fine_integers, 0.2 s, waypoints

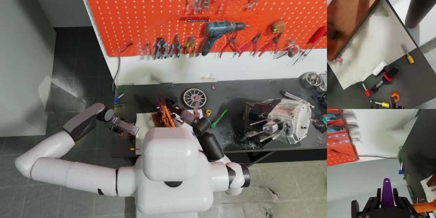R 439 5 197, 69 69 -23, -23 -9 -97, 25. L 342 243 79, 12 -20 -97, -85 48 -20, 33. Camera -117 42 1152, 47 -3 -88, -5 -100 1
43857,451,19655,-16524,7838,-4876,2515,34228,24315,7876,-15548,27014,-3609,3314

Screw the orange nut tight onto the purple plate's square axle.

43860,446,19654,-16524,7839,-4878,0,33810,25346,7110,-15846,26989,-2259,3452
